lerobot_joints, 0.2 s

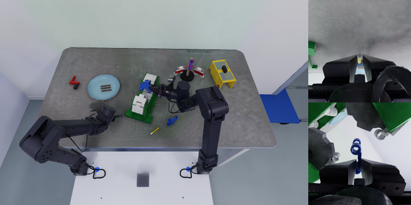R joints 16 119 50 63 -53 29, 404 -37 152, 34 94 0, -77 28 58, 6. L joints -33 81 25 6 -27 -30, 299 205 36, 69 9 -72, -13 99 0, 7. Camera -166 -34 928, 52 -2 -85, -1 -100 2
{"right_j1.pos": 15.8, "right_j2.pos": 118.5, "right_j3.pos": 50.1, "right_j4.pos": 63.0, "right_j5.pos": -53.2, "right_j6.pos": 28.5, "right_grip.pos": 7, "left_j1.pos": -32.7, "left_j2.pos": 81.3, "left_j3.pos": 24.7, "left_j4.pos": 6.1, "left_j5.pos": -26.7, "left_j6.pos": -30.0, "left_grip.pos": 8}

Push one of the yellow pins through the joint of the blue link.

{"right_j1.pos": 15.8, "right_j2.pos": 118.5, "right_j3.pos": 50.1, "right_j4.pos": 63.0, "right_j5.pos": -53.2, "right_j6.pos": 28.5, "right_grip.pos": 0, "left_j1.pos": -32.7, "left_j2.pos": 79.9, "left_j3.pos": 25.3, "left_j4.pos": 4.3, "left_j5.pos": -27.4, "left_j6.pos": -30.0, "left_grip.pos": 0}
